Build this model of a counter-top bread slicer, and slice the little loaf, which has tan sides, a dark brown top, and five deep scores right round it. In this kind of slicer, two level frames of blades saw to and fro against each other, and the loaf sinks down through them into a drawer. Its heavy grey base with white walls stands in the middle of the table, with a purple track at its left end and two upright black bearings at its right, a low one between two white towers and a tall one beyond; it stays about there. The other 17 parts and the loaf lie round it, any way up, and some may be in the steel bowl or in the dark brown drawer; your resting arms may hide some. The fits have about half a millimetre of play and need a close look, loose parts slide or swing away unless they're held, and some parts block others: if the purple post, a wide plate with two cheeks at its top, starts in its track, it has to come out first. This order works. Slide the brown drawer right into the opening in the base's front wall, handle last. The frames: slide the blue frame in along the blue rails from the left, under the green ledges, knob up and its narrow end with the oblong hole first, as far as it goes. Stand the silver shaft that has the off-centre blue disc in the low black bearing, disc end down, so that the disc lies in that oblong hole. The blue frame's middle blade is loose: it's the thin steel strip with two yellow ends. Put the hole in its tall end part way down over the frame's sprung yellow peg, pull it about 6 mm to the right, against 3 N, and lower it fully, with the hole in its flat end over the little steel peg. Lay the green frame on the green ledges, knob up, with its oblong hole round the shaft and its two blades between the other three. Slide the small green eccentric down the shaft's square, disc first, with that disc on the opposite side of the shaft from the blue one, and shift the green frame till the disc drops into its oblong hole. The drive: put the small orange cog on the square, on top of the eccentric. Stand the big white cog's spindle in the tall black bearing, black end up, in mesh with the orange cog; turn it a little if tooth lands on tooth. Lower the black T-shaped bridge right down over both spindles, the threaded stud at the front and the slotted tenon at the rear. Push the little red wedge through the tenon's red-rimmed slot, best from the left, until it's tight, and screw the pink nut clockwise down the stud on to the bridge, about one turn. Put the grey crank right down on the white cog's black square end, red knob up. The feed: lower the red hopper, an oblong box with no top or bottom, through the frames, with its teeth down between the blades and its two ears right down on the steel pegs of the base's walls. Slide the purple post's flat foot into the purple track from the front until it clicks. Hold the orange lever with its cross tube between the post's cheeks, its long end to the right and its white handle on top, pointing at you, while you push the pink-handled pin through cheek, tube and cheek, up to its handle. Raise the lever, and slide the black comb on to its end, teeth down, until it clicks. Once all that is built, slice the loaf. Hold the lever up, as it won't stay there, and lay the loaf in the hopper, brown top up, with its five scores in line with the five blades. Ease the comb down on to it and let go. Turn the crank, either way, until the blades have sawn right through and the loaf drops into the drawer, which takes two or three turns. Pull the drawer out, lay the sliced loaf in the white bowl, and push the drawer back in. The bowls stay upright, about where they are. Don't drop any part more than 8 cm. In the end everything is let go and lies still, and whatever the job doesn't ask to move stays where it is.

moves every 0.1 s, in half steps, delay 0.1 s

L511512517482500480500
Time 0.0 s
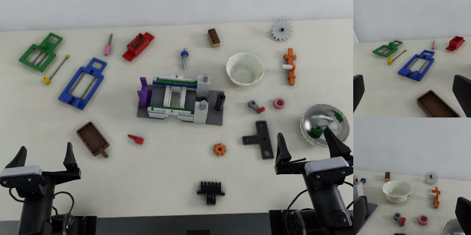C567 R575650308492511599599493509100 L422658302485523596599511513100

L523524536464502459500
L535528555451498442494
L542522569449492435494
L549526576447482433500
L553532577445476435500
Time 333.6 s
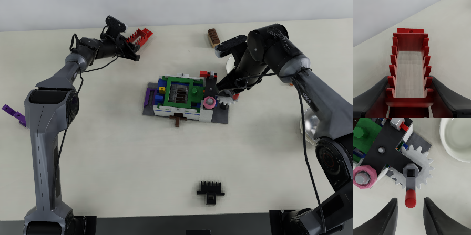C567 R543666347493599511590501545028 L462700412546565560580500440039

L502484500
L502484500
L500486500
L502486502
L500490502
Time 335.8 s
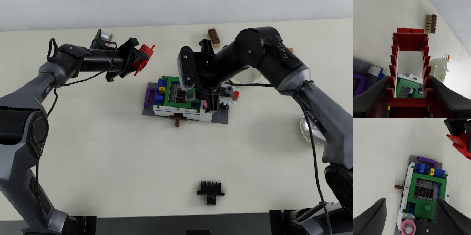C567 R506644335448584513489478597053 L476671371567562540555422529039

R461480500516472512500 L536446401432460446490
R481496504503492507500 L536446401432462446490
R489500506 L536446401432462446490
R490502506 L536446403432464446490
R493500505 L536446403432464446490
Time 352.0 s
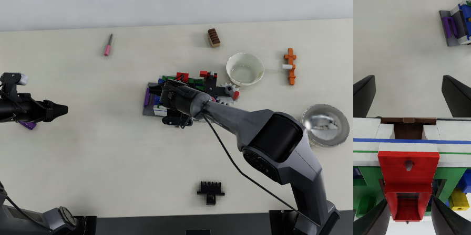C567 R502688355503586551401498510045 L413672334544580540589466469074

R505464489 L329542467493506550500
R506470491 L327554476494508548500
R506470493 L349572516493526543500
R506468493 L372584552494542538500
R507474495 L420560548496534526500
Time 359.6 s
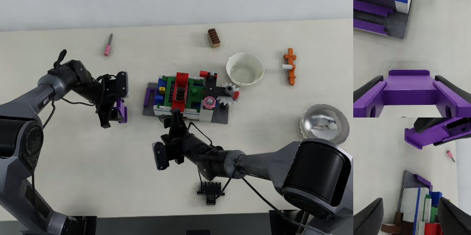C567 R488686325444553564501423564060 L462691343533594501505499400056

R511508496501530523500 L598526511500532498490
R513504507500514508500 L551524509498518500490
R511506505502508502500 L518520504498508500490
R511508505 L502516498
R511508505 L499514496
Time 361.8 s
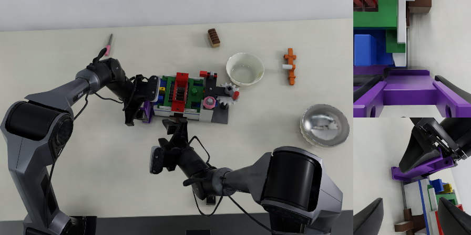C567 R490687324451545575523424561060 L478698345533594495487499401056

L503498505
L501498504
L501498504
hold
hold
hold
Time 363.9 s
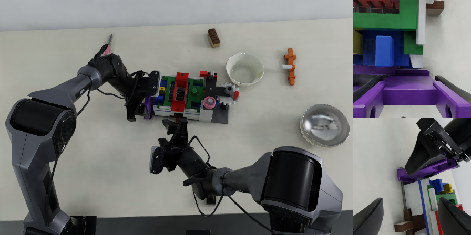C567 R490687324451545575523424561060 L479698349534594495489499401056

L499500512
L499500506
L499500504
L499500504
L499500504
hold
R558500507489514512500 L500500502500500500516
R618500512478528524500 L500500500500500500516
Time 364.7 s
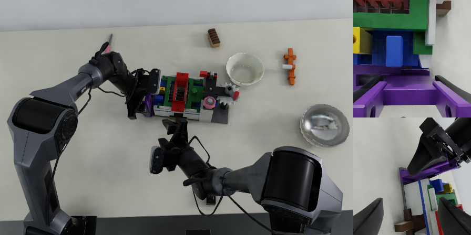C567 R491687324451546574524425562060 L479698351534594496489500401056

R659496521472542535491 L500500498500500500514
R668488529473546539491 L498502498
R665488542477550540495 L484498499
R663490552479552538500 L469494499
R658496565480554536490 L451490498500492500500
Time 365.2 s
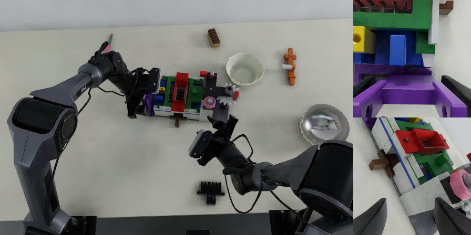C567 R524687329466551579557445561052 L478698352534594497490500401071

R654502571480556535490 L440488493500482500500
R649510578481554533485 L455492472501446496479
R648514582483554531490 L476496458504414493479
R645512587485552531495 L496502452505390489472
R646514591487550532500 L504502452505382489482
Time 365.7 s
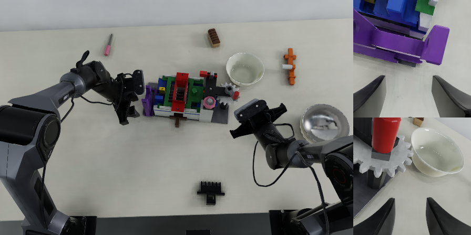C567 R558689346489556582589469534034 L468698347533594507521500402046

R646518591487548532500 L524506458507382487473
R645518593489548532500 L530506468506392491481
R597512562491530523500 L531504480506418491491
R599512561493530523500 L526500491506436493485
R566510537495518513500 L523498499506456493486
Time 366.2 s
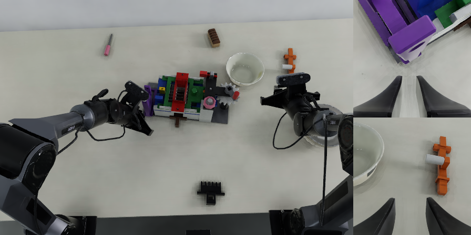C567 R586692363503561579600491503034 L472700339522592531580501441009

R593512553496528520500 L522498501503460495500
R566508537495520513500 L519500498503468495500
R544504524496512507500 L515516499503478497500
R515500507 L509530504502492498500
R505500503 L508526510
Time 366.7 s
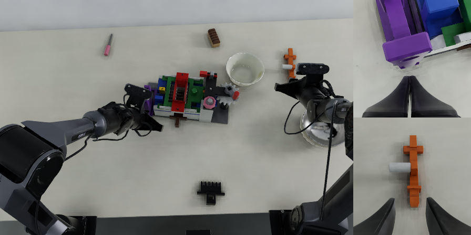C567 R598694370508563577599501488034 L474701339515591539593500463000

R505498505 L507514514
R505498505 L507504522
R505498503 L510498529
L506498530
L505496534
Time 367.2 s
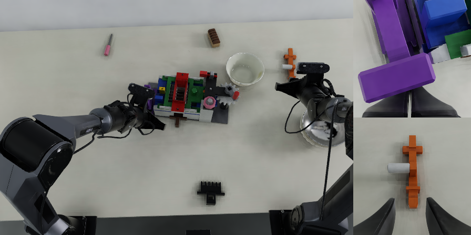C567 R599694370508564577599500489034 L476704342515591538592501462000

L506492538505498497500
L507490541
L508490539505500497500
L508488539505500497500
L507488532505500497500
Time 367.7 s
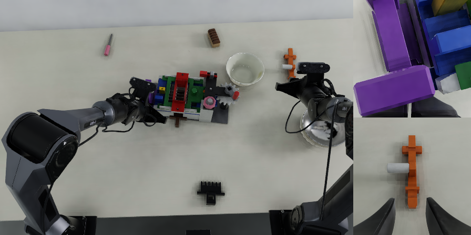C567 R599694370508564577599500489034 L477704347515591537592500462000

L506488528507500497500
L505488526507500497500
L505488526507500497500
L504488521505500497500
L503490515
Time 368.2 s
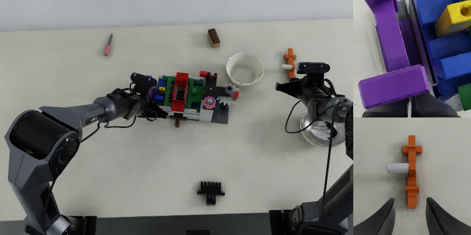C567 R599694370509564577599500489034 L477704350515591539593500462000

L503492513
L503492513
L504492511
L504492511
L504492511
L504492511
L504494511
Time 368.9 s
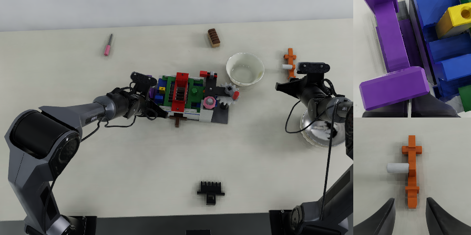C567 R599694370509564577599500489034 L477704351516591538592500462000

L502494509
L502494509
L502494509
L502494509
L502494509
L502494509
L503494507
L503496507
L503496507
L503494507
L503494507
L503496507
R502522511 L500498500
R504540517 L500500492502500500500
R504536517502500498500 L500502492
R504530517 L497496485
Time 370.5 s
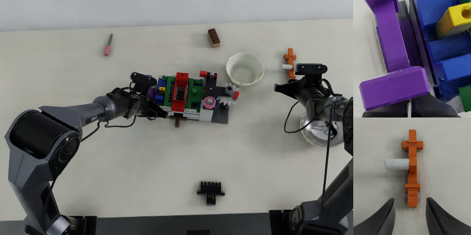C567 R599699371508565575599500490034 L477704351516591538593500462000

R506524520506500499500 L496490481498500500500
R504522521 L497488477
R504516517 L495482474
R503508513 L494482472
R504502511 L494482470495502505500
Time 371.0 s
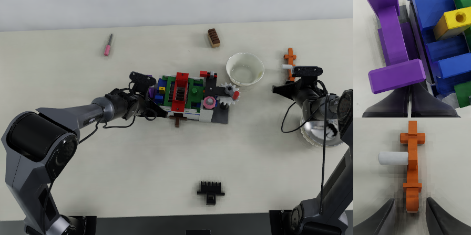C567 R599704374508564576600500490034 L477701351517590540593499463000

R504500511 L493486468493502505500
R502500511 L493488466493502505500
R502502511 L494490464492502507500
R502500509 L494496464490502506500
R501498506 L494504464490502506500
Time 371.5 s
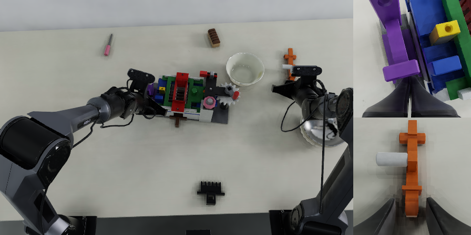C567 R600706375508564576600500490034 L477697351517589542593499463000

R501496506 L491508465490502506500
R501496504 L493510466490502506500
R501496504 L493512466489502506500
R501496504 L493512466489502506500
R499498504 L491514467490502506500
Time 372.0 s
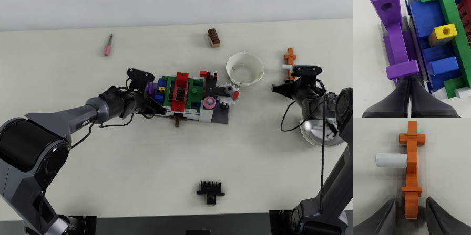C567 R600706375508564577600500490034 L477696351518589543593499463000

R500498502 L492514472490502506500
L494512480493500505500
L498508489
L499504496
hold
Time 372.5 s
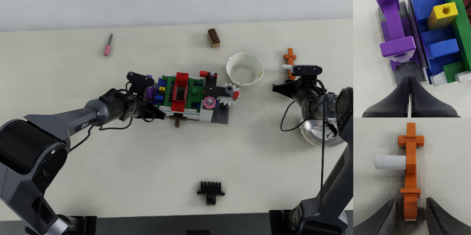C567 R600705376508563577599500490034 L476697347516591539593500463000

hold
hold
R500500500500500500467
R500500500500500500467
R500500500500500500482
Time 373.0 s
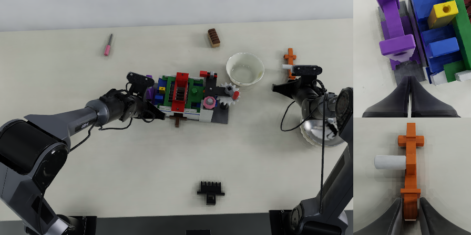C567 R600705376508563577599500490016 L476697347515591539593500463000

R500500500500500500488
R500500500500500500488
R500500500500500500488
R500492500
R500482500
R500460500
R498438498
R498450498
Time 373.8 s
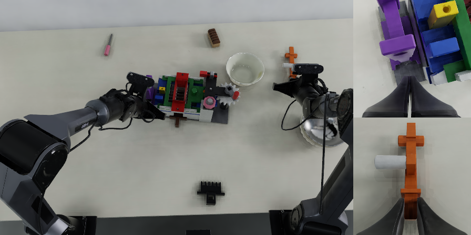C567 R600702376509563577599499489014 L476697347515591539593500463000

R498472498
R498492498
R498496498
R498494500
R498494500
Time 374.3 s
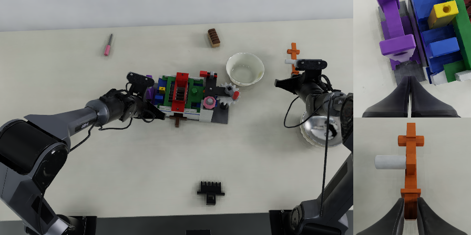C567 R600698376509563577599499489014 L476697347515591539593500463000

R498494500
R500496500
hold
hold
hold
